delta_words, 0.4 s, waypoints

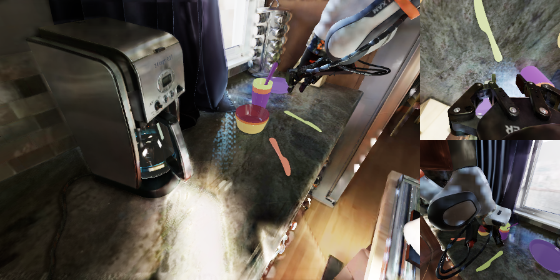R 330 315 730, -8 94 34, -98 -2 -18, 45. Camera 428, 1 61 79, 100 -1 0

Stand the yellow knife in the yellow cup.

R right 17 down 69 near 9 tipnear 19 ccw 23 tipright 9 close 1
